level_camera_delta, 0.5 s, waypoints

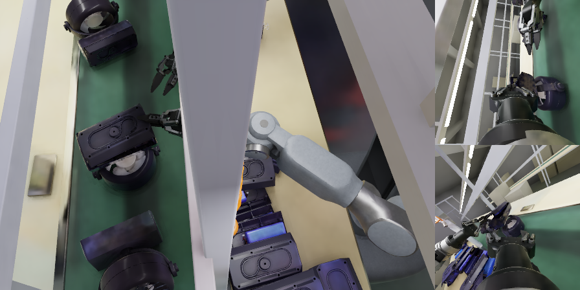R -166 840 623, -49 32 -81, -55 61 57, 81. L -187 770 492, -97 9 21, 11 99 8, 5. Camera 992, 0 88 48, 100 0 0

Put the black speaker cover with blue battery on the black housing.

R500500500500500500501 L500511500499500500495
